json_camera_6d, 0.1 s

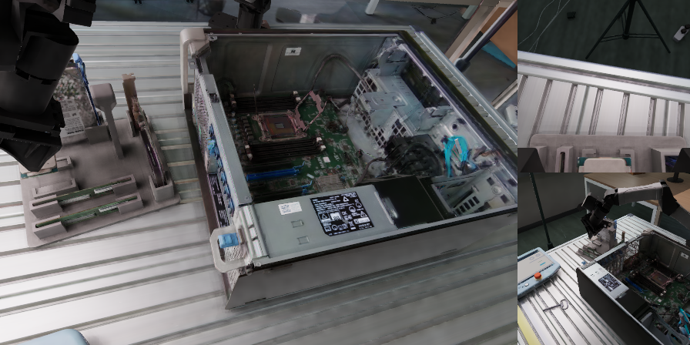R -317 -24 445, -64 65 41, -45 -75 48, 35. Camera 476, 18 -57 -80
{"arm": {"position": [-0.317, -0.024, 0.445], "rotation": [-0.619, -0.124, -0.776, -0.451, -0.753, 0.480], "gripper": 0.035}}

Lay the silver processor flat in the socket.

{"arm": {"position": [-0.315, -0.024, 0.445], "rotation": [-0.619, -0.114, -0.777, -0.456, -0.753, 0.474], "gripper": 0.028}}
